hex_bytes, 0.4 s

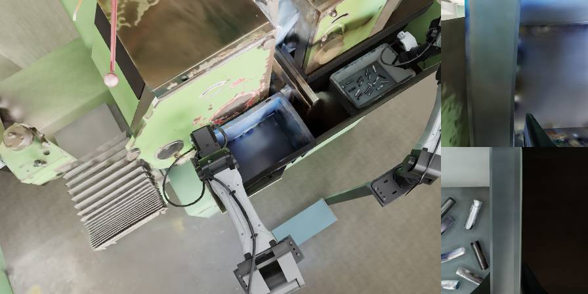R 604 1160 641, -28 94 21, 85 13 51, 12. L -99 873 167, -12 98 17, 86 2 52, 15. Camera 1274, -10 96 25, 99 10 0

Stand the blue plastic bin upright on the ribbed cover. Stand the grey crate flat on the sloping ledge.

7FE8167FA7FD7FD804FFF8018017858137F37FBFFF
